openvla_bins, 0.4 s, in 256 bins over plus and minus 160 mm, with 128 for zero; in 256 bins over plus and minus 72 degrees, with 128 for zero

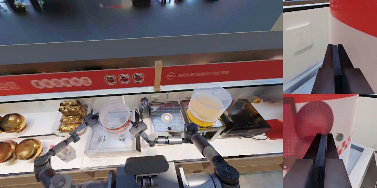R -98 270 1223, -61 -45 65, 78 -49 40, 0. L -406 213 1292, 70 -44 57, 71 52 -47, 0. Camera 1380, -3 -68 -73

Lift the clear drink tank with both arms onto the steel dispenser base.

123 131 125 128 128 128 0 134 130 126 128 129 128 0
